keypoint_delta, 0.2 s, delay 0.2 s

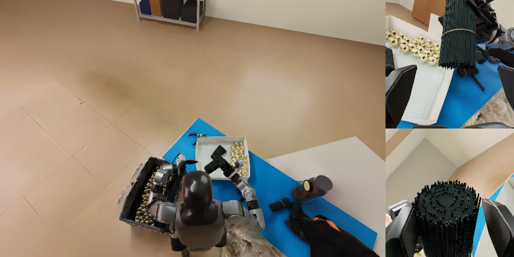R 149 1033 437, -66 -14 74, 41 76 51, 55. L 30 1063 407, 99 4 10, 11 -40 -91, 80. Camera 1233, 0 85 53, 100 0 0

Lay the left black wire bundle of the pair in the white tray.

R497495500516522518481459478 L500500500500498496500502504
